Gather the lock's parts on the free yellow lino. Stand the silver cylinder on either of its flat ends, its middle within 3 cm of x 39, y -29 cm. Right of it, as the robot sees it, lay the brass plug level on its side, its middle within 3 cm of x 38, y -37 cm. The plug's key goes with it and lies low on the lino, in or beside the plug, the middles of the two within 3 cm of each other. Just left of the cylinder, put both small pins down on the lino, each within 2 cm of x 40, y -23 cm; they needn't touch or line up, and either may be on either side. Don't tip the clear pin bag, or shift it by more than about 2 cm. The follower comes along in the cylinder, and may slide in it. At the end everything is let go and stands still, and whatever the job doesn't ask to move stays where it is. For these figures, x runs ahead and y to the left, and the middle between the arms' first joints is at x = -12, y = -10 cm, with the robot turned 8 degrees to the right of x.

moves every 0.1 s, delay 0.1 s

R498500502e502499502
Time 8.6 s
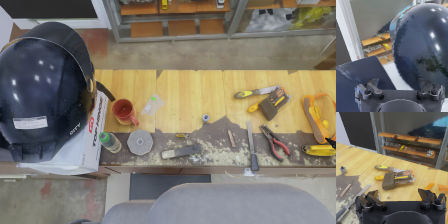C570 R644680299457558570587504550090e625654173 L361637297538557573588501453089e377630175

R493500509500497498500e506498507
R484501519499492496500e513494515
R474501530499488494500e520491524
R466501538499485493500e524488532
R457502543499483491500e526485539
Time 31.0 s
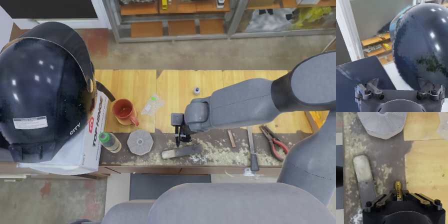C570 R514730305486599500503500600011e574577293 L361637297538557573588501453089e377630175

R500484502
R499479500
R499486500
R499494501
hold
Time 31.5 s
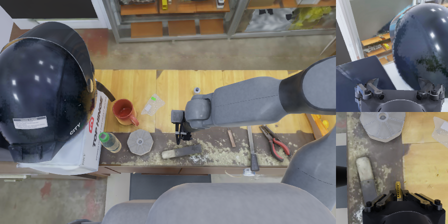C570 R514724306486599501503500600012e576573289 L361637297538557573588501453089e377630175

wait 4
R505493506500497500490
R510486512500494500490
R516488527501494500490
R520493538502493500490
R518496534502495500490
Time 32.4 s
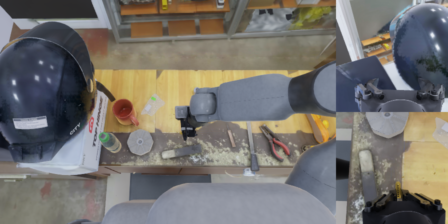C570 R518720309486599497492502600012e579571286 L361637297538557573588501453089e377630175

R519498533502495500490
R521499535502493501490
R523499537502494500490
R523499537501494500490e513511504
R523500537501493500490e514513505
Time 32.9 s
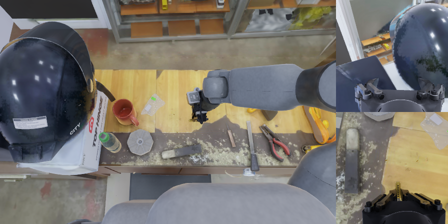C570 R528720322486599496478501598012e582572286 L361637297538557573588501453089e377630175

R522500537501494501490
R523500536501493500490
R525500537502493500490
R524500536502493500490
R525500536501493499490
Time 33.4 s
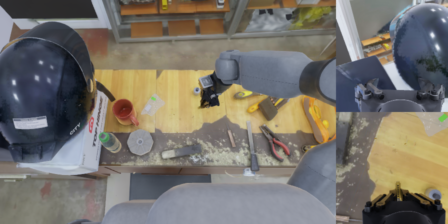C570 R538720337486599494463500593012e585577289 L361637297538557573588501453089e377630175

R525500537501493499490
R524501536501493500490e505516509
R521507531501494500490e505519510
R517512526502495500490
R513513520501496500490
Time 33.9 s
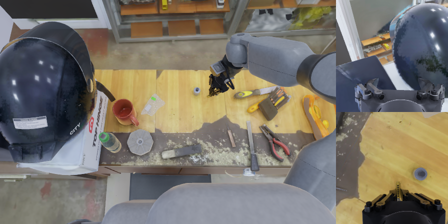C570 R547720350487599492451500587012e587583293 L361637297538557573588501453089e377630175

R511510517501497500490
R508506512
R505507508501499499490
R503508507
R503508506
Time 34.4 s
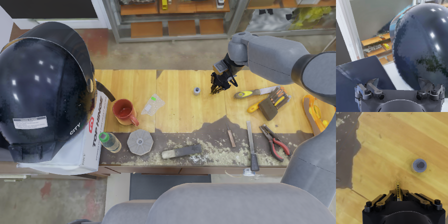C570 R551725355487599492446500584012e587589296 L361637297538557573588501453089e377630175

R503506506
R503506506
R503506506501499500490
R503505506
R504505507
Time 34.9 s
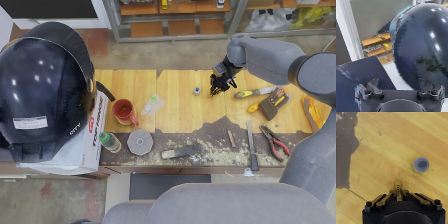C570 R551729355487599492445500583012e586591297 L361637297538557573588501453089e377630175

R503503506
R503501505
R503501505
R503501505
R503501505
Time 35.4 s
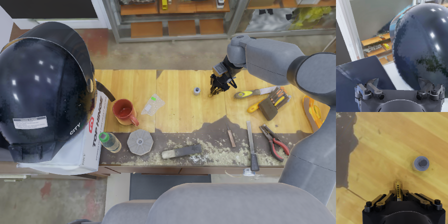C570 R551730356487599492445499583012e586592298 L361637297538557573588501453089e377630175

R502500503
R502500502
R501500502
R501500501
hold
R501500500500500500514
R501499500500500500513
R498488497500497500511
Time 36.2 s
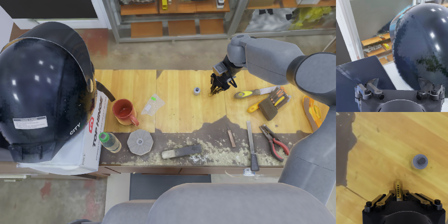C570 R552730357488599493445499583016e586591298 L361637297538557573588501453089e377630175

R494477495501494500500
R486477486501487500489
R479484477501482500488
R474492472501480500492
R473496471501480500500
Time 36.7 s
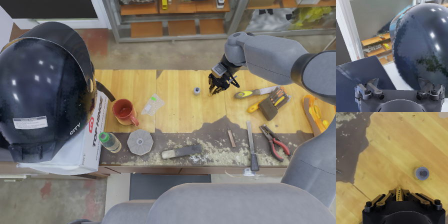C570 R548723352490599493430498571014e585585295 L361637297538557573588501453089e377630175

R474498470501480500500e498492496
R474499470501480500500e500494496
R473499470500480500500
R474499469500480500500
R474498470501480500500
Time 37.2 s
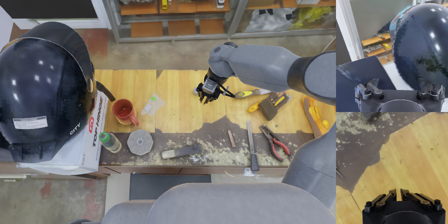C570 R537723340494600494410497543013e582581293 L361637297538557573588501453089e377630175

R475499469501480500500e500497498
R475499469501480500500e501500499
R474499469500480500500
R475499469500480500500
R475499470501480500500e497501502
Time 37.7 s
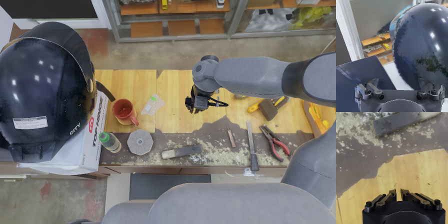C570 R525722328497600496400497509013e580579293 L361637297538557573588501453089e377630175

R476499469501480500500e500504503
R475500468501480500500
R485500477500488500500
R487502479499489500500e501508505
R487503481500487499500e503512507
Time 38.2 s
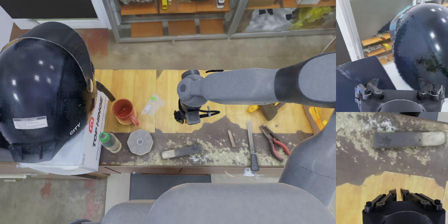C570 R516722317499600498402498480013e578580294 L361637297538557573588501453089e377630175

R484503478500488500500
R490502484499493500500
R494505488499493500500
R495507490500492500500e506514507
R496507489500493500500e508516507
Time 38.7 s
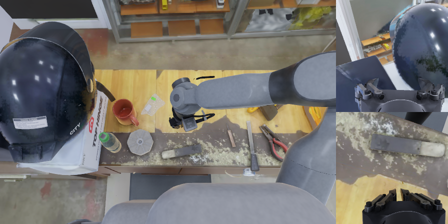C570 R512724313500600500406500465013e577583296 L361637297538557573588501453089e377630175

R495506488499495501500
R497505490499496500500
R497504491499495500500
R497504491499495500500e504512505
R497504491500495500500e506514505
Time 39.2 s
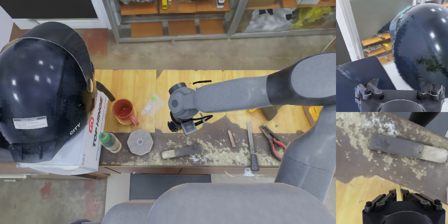C570 R510727311500600500409500458013e578588298 L361637297538557573588501453089e377630175

R497503492499497500500
R498501493
R499499496
R499499497
R499499497
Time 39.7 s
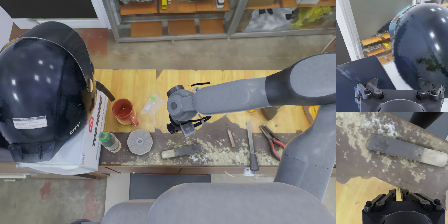C570 R510729309500600500411500455013e580591299 L361637297538557573588501453089e377630175

R499499497
R499499498
R500500498
hold
hold
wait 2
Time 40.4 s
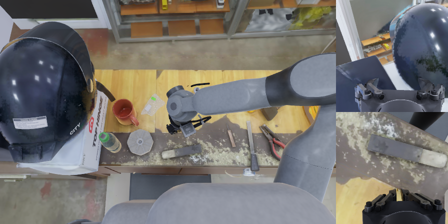C570 R509728309500600499411500455013e580592300 L361637297538557573588501453089e377630175

R500502501
R500504502
R499505502
R500505502e505511503
R500504504e507511503
R499503504
R499502505
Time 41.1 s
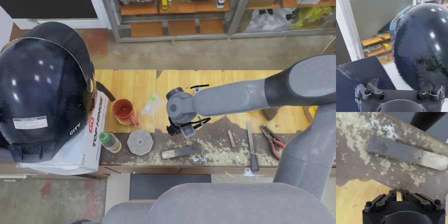C570 R510730308500600499411500454013e580594301 L361637297538557573588501453089e377630175

R499502505
R499503505501501500493
R500503506501501500493e505509502
R501503505e506509502
R501502505
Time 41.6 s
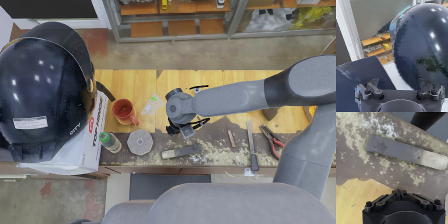C570 R509731308500600500411500454002e581596301 L361637297538557573588501453089e377630175

R501497505
R501492505
R500484505
R499478505
R499485503
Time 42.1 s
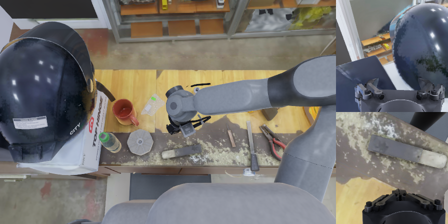C570 R509727308501600500411500454002e582595300 L361637297538557573588501453089e377630175

R500494502
hold
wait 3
R502499511499505501500
R504498522500510501500
R505499537501515500500
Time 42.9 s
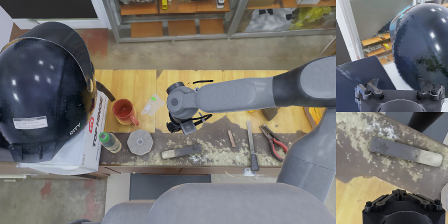C570 R510724310500600499409499458002e584593299 L361637297538557573588501453089e377630175

R506499541501517500500
R504500533501512500500
R504500532501511500500
R505501536501515500500
R505501532501512500500
